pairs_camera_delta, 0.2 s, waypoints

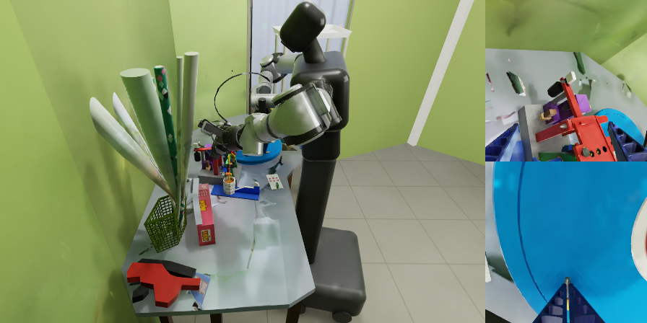R 112 -53 1505, 0 82 57, -19 -56 81, 4. L -123 -80 1154, -60 -1 80, 36 -89 26, 82. Camera 886, 0 -82 -57

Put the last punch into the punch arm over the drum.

R: position x=+0 y=-25 z=-17 rotation rx=+0.0 ry=-0.1 rz=+0.0 grip=-4 | L: position x=+1 y=+0 z=+1 rotation rx=+0.0 ry=+0.0 rz=+0.0 grip=+1
